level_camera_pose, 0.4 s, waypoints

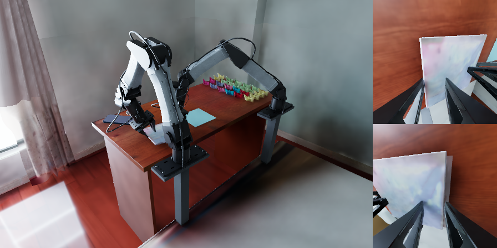R -66 624 1012, -23 95 -20, 81 30 50, 40. L -169 615 944, 33 92 19, 76 -38 53, 41. Camera 657, 0 52 86, 100 0 0
R483656503477595480581530550040 L458654486533592519576462553041

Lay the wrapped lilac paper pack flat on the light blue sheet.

R483645505466590474575543550040 L467649497538589527573454551040
